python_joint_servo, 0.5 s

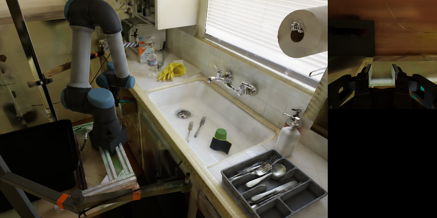R joints -80 -64 144 -170 -85 -135, 325 212 95, -1 8 -100, 57 82 6, 36. Camera -634 -672 942, 72 38 -58, 46 -89 0
arm.servo_j([-1.396, -1.122, 2.510, -2.965, -1.492, -2.355])
arm.gripper.move(0.036)

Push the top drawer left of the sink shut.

arm.servo_j([-1.407, -1.086, 2.484, -3.056, -1.598, -2.358])
